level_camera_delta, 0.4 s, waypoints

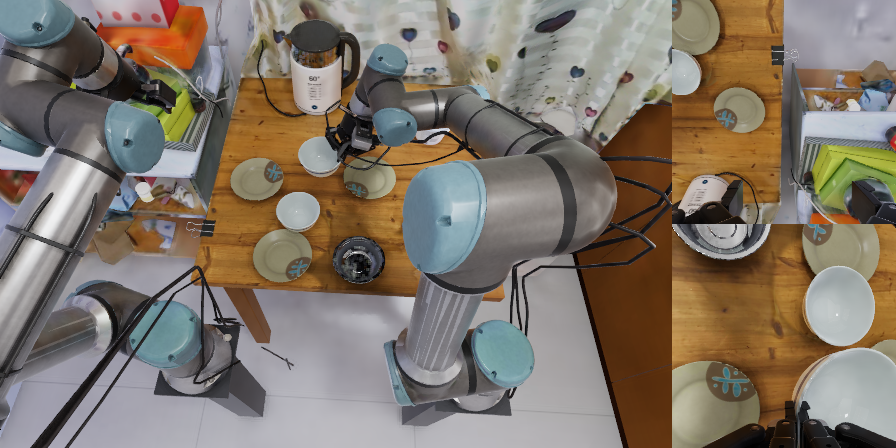R 20 824 686, -28 96 2, -96 -28 5, 4. L -357 567 591, -1 89 45, -100 -3 3, 87. Camera 981, 1 86 51, 100 -1 0

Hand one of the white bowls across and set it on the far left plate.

R500500500500500500496 L626591573474507482500
